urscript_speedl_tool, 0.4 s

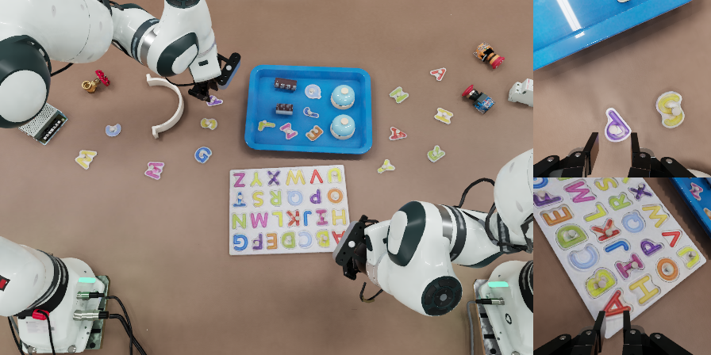R 163 987 209, -25 86 44, 50 -27 82, 22. L -183 998 629, 0 100 -1, -44 -1 -90, 37. Camera 1043, -3 93 35, 100 3 0

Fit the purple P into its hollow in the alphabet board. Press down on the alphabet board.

speedl(in_tool([-0.011, -0.002, 0.026, 0.00, 0.00, 0.00]), a=5) # right
rq_move(255) # right
speedl(in_tool([0.001, 0.000, 0.037, 0.00, 0.00, 0.00]), a=5) # left
rq_move(152) # left
